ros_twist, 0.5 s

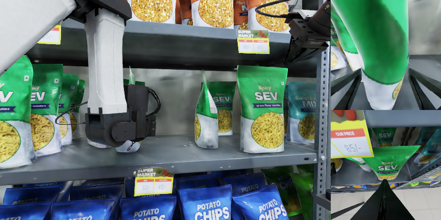R 204 -323 274, 84 -4 -55, -4 -100 1, 0. L 386 98 93, 99 12 -5, 12 -99 -7, 97. Camera -150 64 156, 99 -16 -3, -16 -99 0

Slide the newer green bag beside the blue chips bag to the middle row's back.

right_twist: {linear: {x: 0.000, y: 0.000, z: 0.000}, angular: {x: 0.00, y: 0.00, z: 0.00}}
right_gripper: {position: 0.000}
left_twist: {linear: {x: 0.010, y: 0.001, z: -0.027}, angular: {x: 0.00, y: 0.02, z: 0.00}}
left_gripper: {position: 0.098}
